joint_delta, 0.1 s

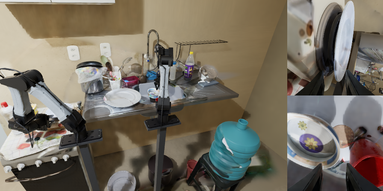R joints -22 128 93 -51 -8 42, 412 -370 8, 12 10 -99, -88 -45 -15, 36. L joints 65 127 51 -9 68 -7, 274 442 -16, 85 -37 -37, 35 -13 93, 33. Camera -638 75 608, 83 -24 -50, -28 -96 0

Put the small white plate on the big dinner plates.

R500500500500500500499 L458519467699486358499
